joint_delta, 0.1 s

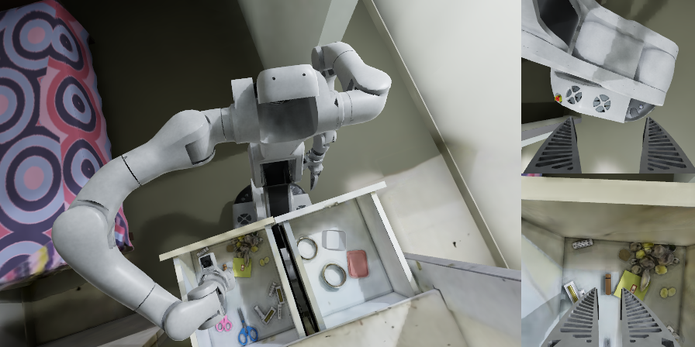R joints 32 -60 -129 -108 -18 57 60, 148 -260 97, -5 -3 -100, -23 97 -1, 39. L joints 155 -4 -4 -111 72 -6 -22, -214 184 -268, 37 -15 -92, -90 -31 -31, 119. Base. Camera 20 -101 1055, -23 3 -97, 15 99 0

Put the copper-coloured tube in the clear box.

R509506487500487494483501 B500500500
